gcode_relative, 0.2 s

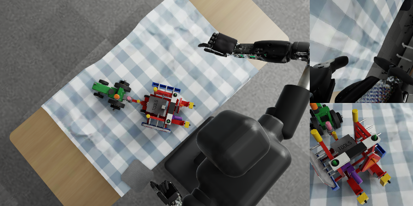R 393 -285 141, 65 32 -69, 54 44 72, 42, tips 16 18 146, -1 83 140, -2 40 81, -17 39 79, -33 39 78. L 108 310 32, 95 30 4, 4 1 -100, 34, tips 6 25 146, 21 82 137, 14 40 79, 28 40 75, 44 41 72. Camera 292 112 1104, 7 -7 -99, -70 -72 0

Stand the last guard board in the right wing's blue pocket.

T1 G91 G1 X0.0 Y0.0 Z0.0 A0.0 B0.0 C0.0 S48.4
T2 G91 G1 X6.2 Y7.2 Z-11.7 A0.1 B0.7 C1.0 S42.1
T2 M100 (thumb) 0.2 -0.9 0.2
